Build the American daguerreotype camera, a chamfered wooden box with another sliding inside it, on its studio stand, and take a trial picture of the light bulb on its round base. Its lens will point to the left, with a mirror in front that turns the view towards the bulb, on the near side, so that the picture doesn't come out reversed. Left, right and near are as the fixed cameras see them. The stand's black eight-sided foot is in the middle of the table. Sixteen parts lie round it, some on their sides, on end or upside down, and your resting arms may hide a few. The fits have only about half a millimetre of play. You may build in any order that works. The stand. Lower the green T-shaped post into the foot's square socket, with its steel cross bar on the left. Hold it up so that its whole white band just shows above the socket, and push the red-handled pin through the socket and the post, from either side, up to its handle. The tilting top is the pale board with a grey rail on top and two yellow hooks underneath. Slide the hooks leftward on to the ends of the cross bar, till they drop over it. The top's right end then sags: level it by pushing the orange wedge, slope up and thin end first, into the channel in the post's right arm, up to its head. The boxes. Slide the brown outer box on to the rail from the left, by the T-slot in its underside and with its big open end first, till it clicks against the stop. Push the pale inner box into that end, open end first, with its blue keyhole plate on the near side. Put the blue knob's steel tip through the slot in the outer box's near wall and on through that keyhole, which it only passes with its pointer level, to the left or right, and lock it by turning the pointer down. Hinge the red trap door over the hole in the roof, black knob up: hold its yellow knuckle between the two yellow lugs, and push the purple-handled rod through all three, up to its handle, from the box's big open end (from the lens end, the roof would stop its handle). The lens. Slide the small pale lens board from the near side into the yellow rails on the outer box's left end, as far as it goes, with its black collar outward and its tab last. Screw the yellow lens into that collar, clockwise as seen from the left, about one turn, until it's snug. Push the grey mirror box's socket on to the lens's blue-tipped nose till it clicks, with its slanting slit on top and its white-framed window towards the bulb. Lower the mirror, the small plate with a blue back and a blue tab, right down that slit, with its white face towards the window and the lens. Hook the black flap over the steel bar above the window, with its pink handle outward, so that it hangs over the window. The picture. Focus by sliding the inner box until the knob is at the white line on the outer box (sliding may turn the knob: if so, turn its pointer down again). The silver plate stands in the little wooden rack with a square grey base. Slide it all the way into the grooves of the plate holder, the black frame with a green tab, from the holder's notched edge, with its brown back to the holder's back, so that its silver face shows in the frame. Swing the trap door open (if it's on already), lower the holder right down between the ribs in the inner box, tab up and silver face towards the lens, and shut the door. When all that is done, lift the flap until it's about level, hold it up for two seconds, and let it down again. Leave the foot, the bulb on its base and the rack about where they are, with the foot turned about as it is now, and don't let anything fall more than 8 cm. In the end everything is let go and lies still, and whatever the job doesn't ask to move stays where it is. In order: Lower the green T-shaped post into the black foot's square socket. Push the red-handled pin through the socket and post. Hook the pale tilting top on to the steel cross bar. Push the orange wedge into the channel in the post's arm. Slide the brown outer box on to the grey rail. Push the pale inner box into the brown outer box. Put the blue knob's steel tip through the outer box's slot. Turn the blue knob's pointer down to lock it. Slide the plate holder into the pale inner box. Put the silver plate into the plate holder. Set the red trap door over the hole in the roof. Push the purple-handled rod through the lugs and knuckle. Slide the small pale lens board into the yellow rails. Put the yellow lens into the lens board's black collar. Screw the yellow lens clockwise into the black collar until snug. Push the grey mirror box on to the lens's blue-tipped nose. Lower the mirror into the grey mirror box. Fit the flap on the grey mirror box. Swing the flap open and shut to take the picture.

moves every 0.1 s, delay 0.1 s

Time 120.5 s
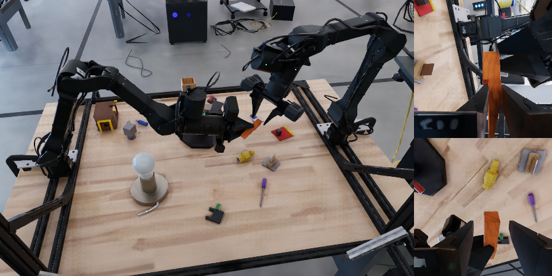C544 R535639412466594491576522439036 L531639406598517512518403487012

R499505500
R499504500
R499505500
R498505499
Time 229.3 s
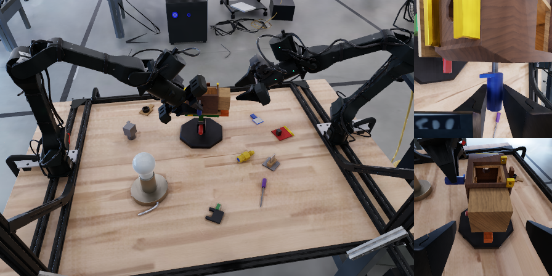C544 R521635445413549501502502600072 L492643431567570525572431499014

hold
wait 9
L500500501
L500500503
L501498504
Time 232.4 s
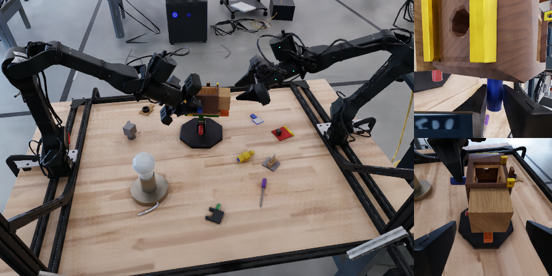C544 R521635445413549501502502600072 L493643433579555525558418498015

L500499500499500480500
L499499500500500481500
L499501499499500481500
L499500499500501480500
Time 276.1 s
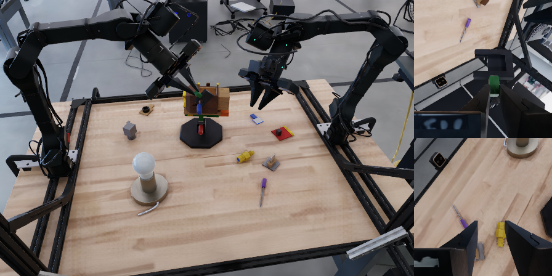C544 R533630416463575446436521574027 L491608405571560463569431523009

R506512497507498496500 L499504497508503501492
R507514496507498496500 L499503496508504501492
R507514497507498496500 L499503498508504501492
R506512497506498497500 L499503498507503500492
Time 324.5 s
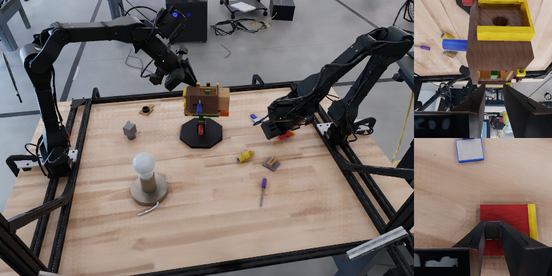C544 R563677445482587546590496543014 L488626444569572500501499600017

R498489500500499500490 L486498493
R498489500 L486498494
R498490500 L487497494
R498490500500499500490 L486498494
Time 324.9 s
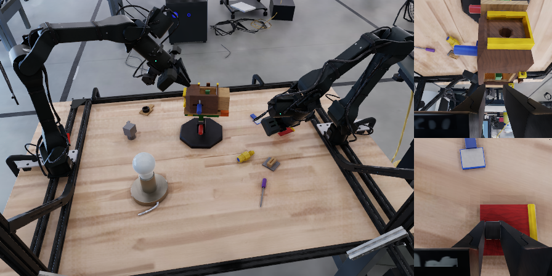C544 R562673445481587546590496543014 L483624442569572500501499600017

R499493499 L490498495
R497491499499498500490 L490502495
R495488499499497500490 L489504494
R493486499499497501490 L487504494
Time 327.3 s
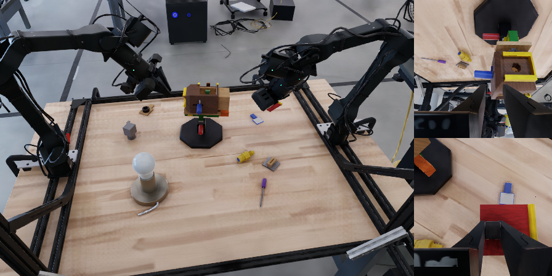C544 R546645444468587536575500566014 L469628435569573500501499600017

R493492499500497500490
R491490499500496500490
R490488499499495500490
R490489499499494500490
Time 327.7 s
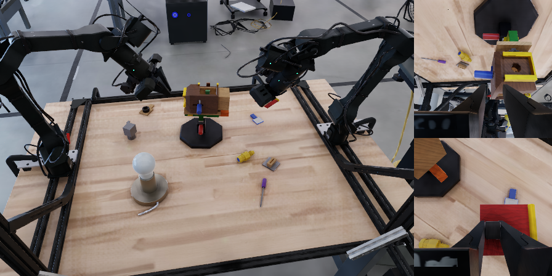C544 R543642444466587534572501569014 L469628435569573500501499600017

R490489499499495501490
R489489500500495501490
R489488500500495501490
R493492500500497500490
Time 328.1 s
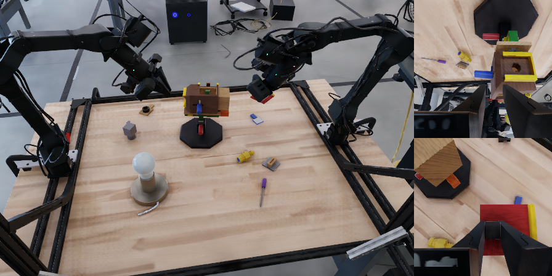C544 R538637444462587531566502575014 L469628435569573500501499600017

R493493499499497500490
R490492499499495500490
R488490499499494501490
R489489499500494501490
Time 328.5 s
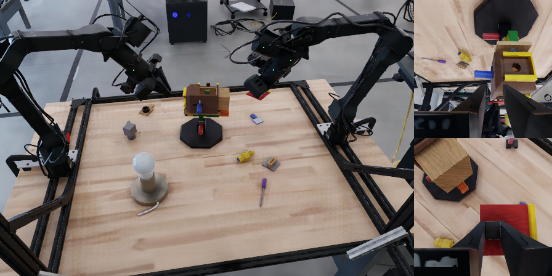C544 R535634443460588527561503579014 L469628435569573500501499600017

R489489499500495500490
R489489499500495500490
R488489499499494501490
R493494500500496500490
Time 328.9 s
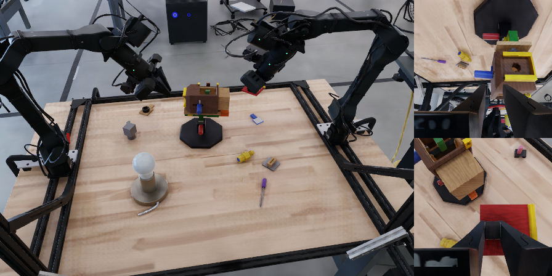C544 R530630443458588524556504583014 L469628435569573500501499600017

R493494500500496500490
R490492499500495501490
R487491499499495501490
R487491499499494501490
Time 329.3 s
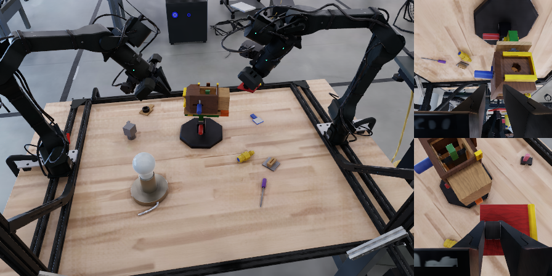C544 R527627443456587520550505586014 L469628435569573500501499600017

R487491499500494501490
R488492499500494500490
R491493500500495500490
R490494500499495501490
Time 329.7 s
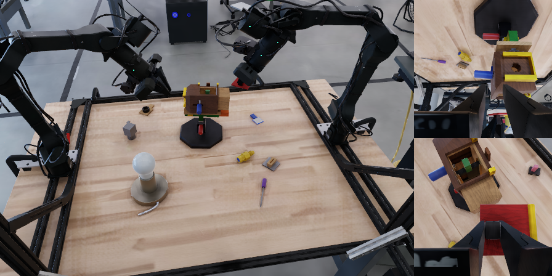C544 R522624443454587517544506590014 L469628435569573500501499600017

R487494499499494501490
R486493499499493500490
R486492499500493501490
R487494499500493501490
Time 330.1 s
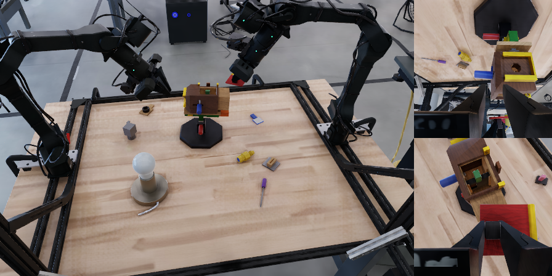C544 R518622443453587512537507593014 L469628435569573500501499600017

R487494499499494501490
R486494499499494501490
R486496499499493500490
R485496499499493501490
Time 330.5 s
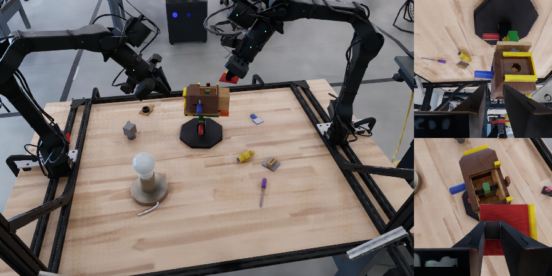C544 R512620442451587507529508595014 L469628435569573500501499600017

R485495499500492501490
R485496498500492501490
R489497498500495501490
R490500499499495500490
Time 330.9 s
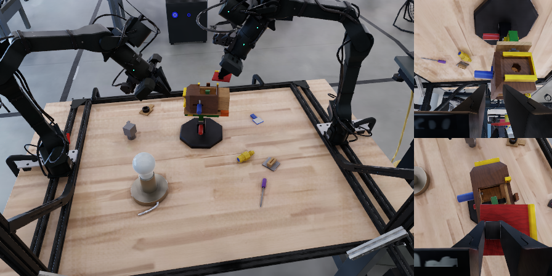C544 R507618442450586501518509598014 L469628435569573500501499600017

R490502500499495500490
R489502499499495501490
R489502498500494501490
R490501499500495501490
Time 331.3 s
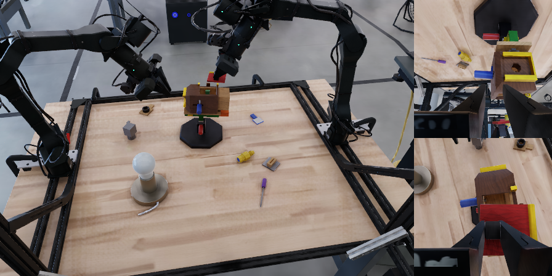C544 R502619442449586497511511599014 L469628435569573500501499600017

R491502499500496500490
R493502500500497500490
R494501500500497501490
R496502499
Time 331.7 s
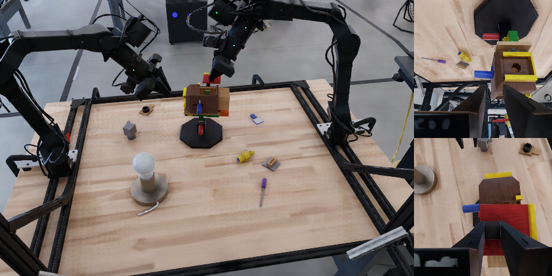C544 R500620441449586494507511599014 L469628435569573500501499600017

R496503499
R497504500499499500490
R498504499
R498505500500498500490
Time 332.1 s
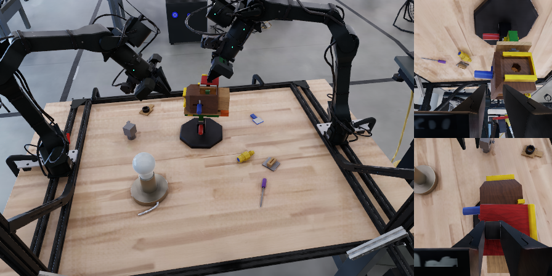C544 R498621441449586493505511599014 L469628435569573500501499600017

R498505499
R497505499
R497505499500499500490
R498504499
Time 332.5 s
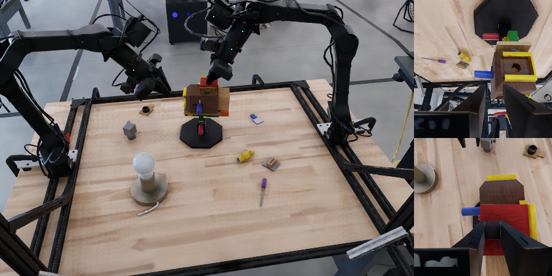C544 R498624441449586492503511599014 L469628435569573500501499600017

R499504499
R499504500
R499505499
R500503500
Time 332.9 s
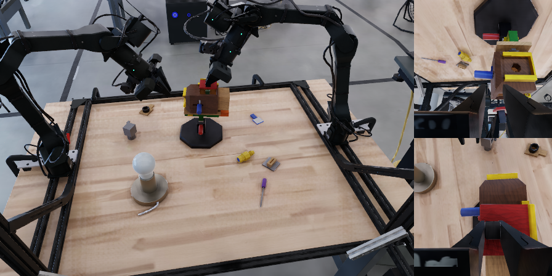C544 R497625441449586492503511599014 L469628435569573500501499600017

hold
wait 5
R500500499
R500501500
R500501499500499500490
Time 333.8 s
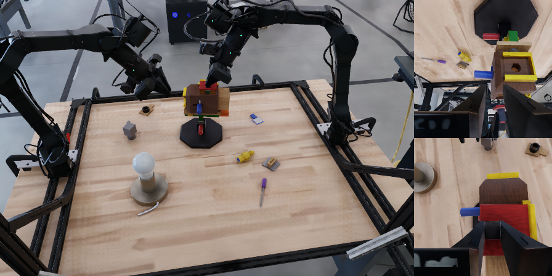C544 R497626441449586492503511599014 L469628435569573500501499600017

R500503499
R500504501
R500504500
R500503500
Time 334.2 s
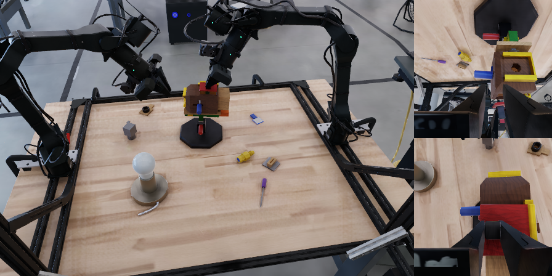C544 R497627441449586491502511599014 L469628435569573500501499600017

R500503500
R500503500
R500502500
hold
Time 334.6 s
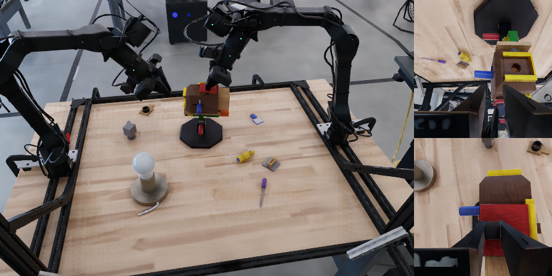C544 R497628441449586491502511599014 L469628435569573500501499600017

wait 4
R500501500
R500502500
R500503499
R500503499
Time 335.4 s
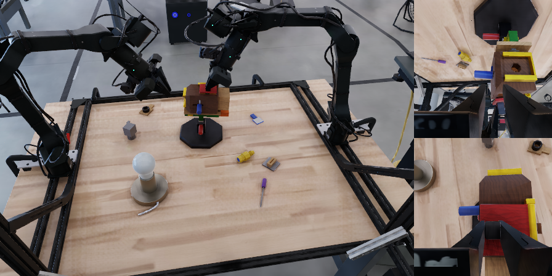C544 R497629441449586491502511599014 L469628435569573500501499600017

R500502500
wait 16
R500501500501500500490
R499503499502500500490
R500504500503500500520
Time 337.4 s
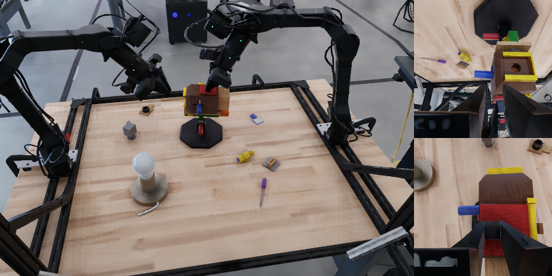C544 R497630441449586491502511599014 L469628435569573500501499600017

R500504500503500500520
R501499500502500501517
R502495500
R505491501
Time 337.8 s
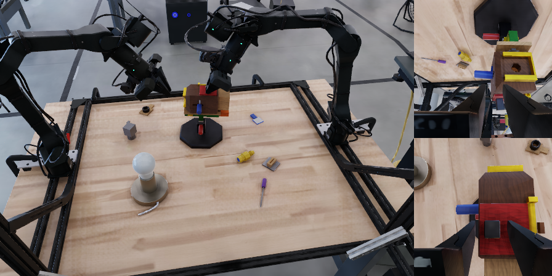C544 R498630441449586494501507600032 L469628435569573500501499600017

R507488501
R508487500
R506490500
R505492501
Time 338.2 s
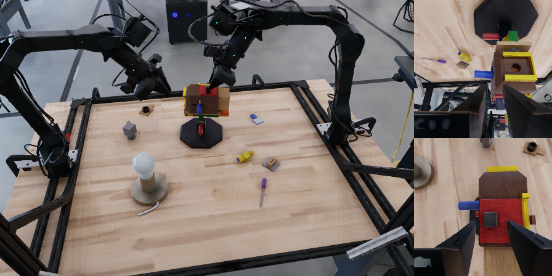C544 R500626441449586494502507600032 L469628435569573500501499600017

R505491501
R504493500
R501497500
hold
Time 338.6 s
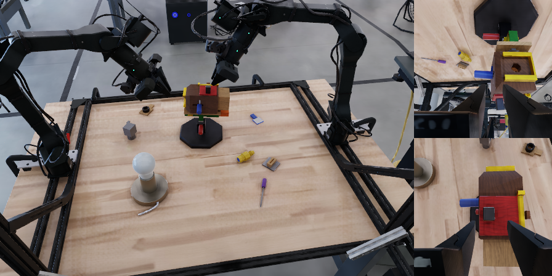C544 R502623442448586495502507600032 L469628435569573500501499600017

hold
R505500496501498499500
R519502487501491499500
R536507477502482499500
R548512472502477499500
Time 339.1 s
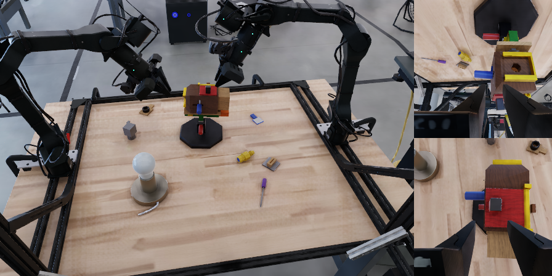C544 R509624437450586490490506599032 L469628435569573500501499600017

R550515471502476499500
R545515476502479500500
R530511484501486500500
R512505494500495500500
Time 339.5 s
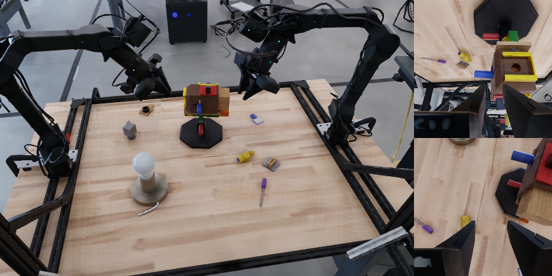C544 R525629428455587478464505593032 L469628435569573500501499600017

R502500498
hold
hold
hold
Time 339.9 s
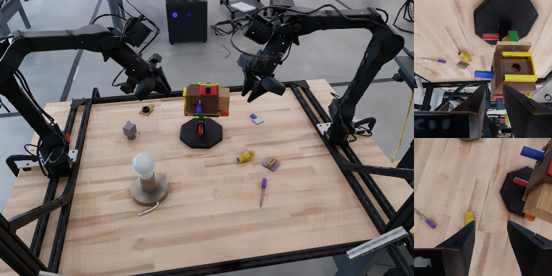C544 R527629427455586477462505592032 L469628435569573500501499600017

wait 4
R499510492501494500500
R498534468503479499500
R504563440505462498500
R518582423505451498500
R535584423504448499500
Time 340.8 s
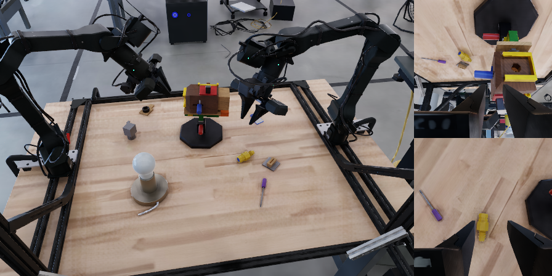C544 R529650407470588464426502567032 L469628435569573500501499600017

R543572438502454500500
R535546462501470500500
R516519485500488500500
R504504497
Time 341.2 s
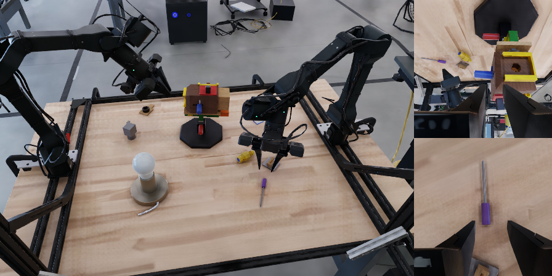C544 R543670390489589456404501527032 L469628435569573500501499600017

hold
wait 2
R499503498
R499505496
R499508495500499500500
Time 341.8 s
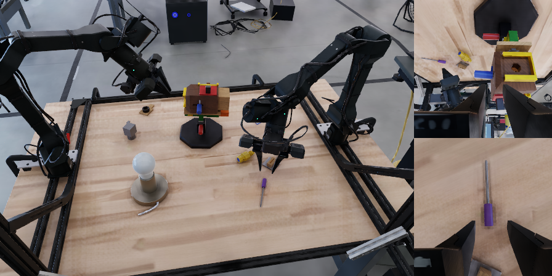C544 R542671390488589456404501528032 L469628435569573500501499600017

R498509496
R499509496500499500500
R499508496
R499507497500499500500
